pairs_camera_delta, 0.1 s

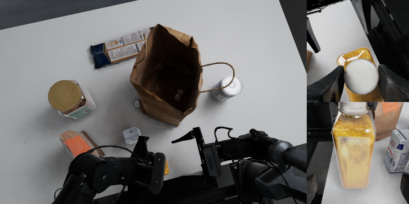R 82 172 656, -91 25 32, -21 -96 16, 98. L 3 182 582, 53 24 82, -15 97 -19, 40. Camera 791, 2 -17 -99

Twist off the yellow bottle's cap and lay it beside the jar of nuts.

R: grip=+1 | L: position x=+6 y=-5 z=-8 rotation rx=+1.0 ry=+1.5 rz=-0.6 grip=-12
